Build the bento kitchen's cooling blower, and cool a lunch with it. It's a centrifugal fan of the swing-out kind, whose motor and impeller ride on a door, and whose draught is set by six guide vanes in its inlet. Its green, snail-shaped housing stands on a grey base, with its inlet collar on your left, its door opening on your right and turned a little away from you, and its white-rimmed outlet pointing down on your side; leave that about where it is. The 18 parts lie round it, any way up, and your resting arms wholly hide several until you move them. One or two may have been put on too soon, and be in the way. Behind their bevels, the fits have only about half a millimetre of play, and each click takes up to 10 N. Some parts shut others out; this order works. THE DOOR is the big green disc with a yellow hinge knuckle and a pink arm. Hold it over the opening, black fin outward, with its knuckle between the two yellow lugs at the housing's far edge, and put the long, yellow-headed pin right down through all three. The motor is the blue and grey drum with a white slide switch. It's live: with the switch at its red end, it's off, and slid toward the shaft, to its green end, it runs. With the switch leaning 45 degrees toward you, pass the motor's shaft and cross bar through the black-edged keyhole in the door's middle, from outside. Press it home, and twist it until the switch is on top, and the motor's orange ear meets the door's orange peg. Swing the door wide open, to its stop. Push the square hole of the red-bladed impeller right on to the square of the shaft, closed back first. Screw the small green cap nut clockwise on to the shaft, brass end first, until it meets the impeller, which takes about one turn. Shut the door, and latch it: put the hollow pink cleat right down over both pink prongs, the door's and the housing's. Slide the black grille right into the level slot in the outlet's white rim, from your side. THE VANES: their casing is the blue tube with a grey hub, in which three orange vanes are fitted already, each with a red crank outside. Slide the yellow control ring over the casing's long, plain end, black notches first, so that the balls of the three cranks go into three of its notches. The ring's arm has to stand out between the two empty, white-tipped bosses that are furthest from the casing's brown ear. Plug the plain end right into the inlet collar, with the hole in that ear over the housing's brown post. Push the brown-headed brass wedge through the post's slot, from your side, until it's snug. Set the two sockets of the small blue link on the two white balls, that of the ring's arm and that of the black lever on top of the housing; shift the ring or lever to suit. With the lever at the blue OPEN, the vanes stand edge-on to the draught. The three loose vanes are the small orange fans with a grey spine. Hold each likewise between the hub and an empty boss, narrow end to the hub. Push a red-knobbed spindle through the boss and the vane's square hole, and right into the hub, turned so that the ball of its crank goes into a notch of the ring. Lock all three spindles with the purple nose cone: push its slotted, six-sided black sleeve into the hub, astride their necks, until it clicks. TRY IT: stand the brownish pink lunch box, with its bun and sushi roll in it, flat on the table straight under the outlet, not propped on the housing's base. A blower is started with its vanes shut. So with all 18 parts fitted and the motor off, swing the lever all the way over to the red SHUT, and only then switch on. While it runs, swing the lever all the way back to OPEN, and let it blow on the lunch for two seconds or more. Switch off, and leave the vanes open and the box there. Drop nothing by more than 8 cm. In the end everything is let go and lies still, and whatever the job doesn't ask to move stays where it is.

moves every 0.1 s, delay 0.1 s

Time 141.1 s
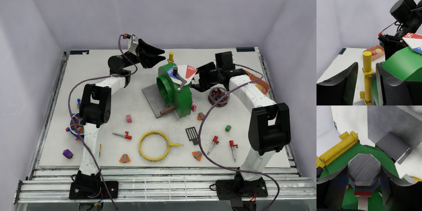C559 R532700408450570551529569434052 L503673423594468510510500401031

R482502477477494496490
R482501477477494496490
R482501477477495496490
R482500477477495496490
R482500477478495497490
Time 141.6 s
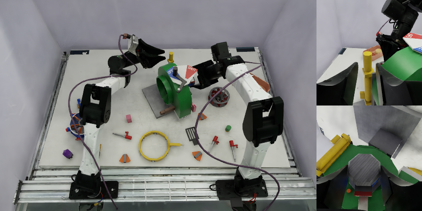C559 R532701407456582537534553423052 L503673423594468510510500401031

R482499478479496497490
R481498480482496499490
R480497483485496500490
R479496486487496501490
R479496487490496502490
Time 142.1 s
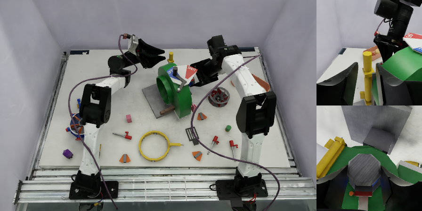C559 R532701407462589524538539416052 L503673423594468510510500401031

R479496487492496503490
R479496486493496504490
R479496487494496504490
R479496487494496504490
R479496487495496504490
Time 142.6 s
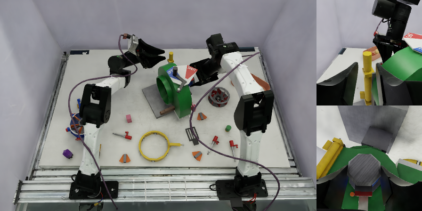C559 R532701407463590521538536415052 L503673423594468510510500401031

R479496487495496504490
R479496487495496504490
R479496487495496504490
R490499494498500501490
R500501502502503499490
R500501500501503499514
R499501496499502499512
R499500494498502499511
R509505498498503495500
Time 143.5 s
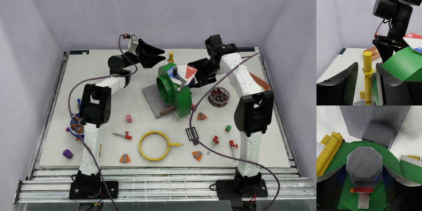C559 R527699405457588519538537415063 L503673423594468510510500401031

R523498498498506491500
R531489497498507489500
R532478496500507490500
R531468497503506491500
R527474502506504495500
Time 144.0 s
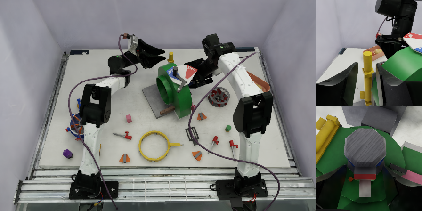C559 R524696401454587516539536415063 L503673423594468510510500401031

R520475506509500501500
R514475507512498505500
R511476505512496508500
R510477504513495510500
R509478504513494510500
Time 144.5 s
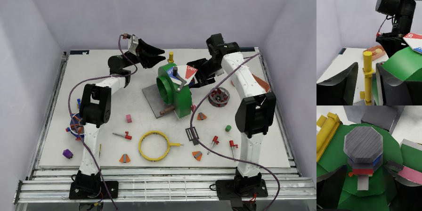C559 R526694401448584516538539416063 L503673423594468510510500401031

R508479504513494510500
R507481504513494510500
R506485504512494510500
R507492506511494509500
R506497506510494508500
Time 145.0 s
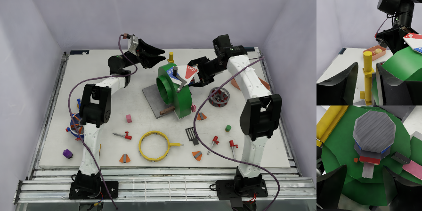C559 R524689400432571517535552422063 L503673423594468510510500401031

R506498506510494508500
R506498505510494508500
R506499505510494508500
R506499505510494508500
R505499505509494509500
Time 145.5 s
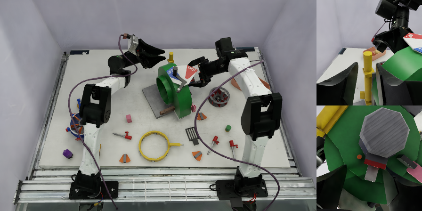C559 R523687401420559515532562428063 L503673423594468510510500401031

R505501504508495508500
R504502504507495508500
R504501507505497505500
R504500510503498501500
R502498513503499500500
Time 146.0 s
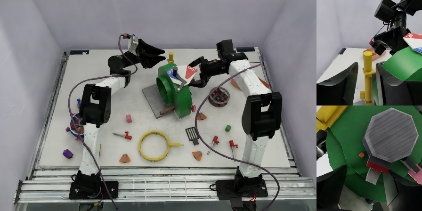C559 R522686401414550514528568432063 L503673423594468510510500401031

R501496517503500499500
R500497519504500498500
R499497522504501498500
R500501518503501497500
R502505515504501496500
